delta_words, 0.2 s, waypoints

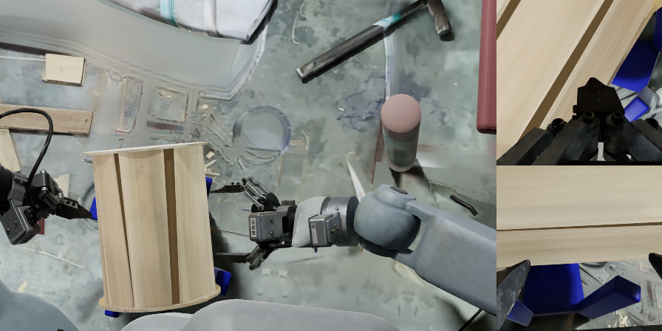R -58 1211 132, -89 46 4, -8 -24 97, 101. L -251 1147 138, 68 71 -18, -70 56 -45, 0. Camera 1441, 0 98 19, 100 0 0

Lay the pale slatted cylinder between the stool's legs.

R left 10 up 19 near 13 tipnear 4 ccw 2 close 2 L right 10 down 3 near 9 tipnear 2 ccw 2 tipright 2
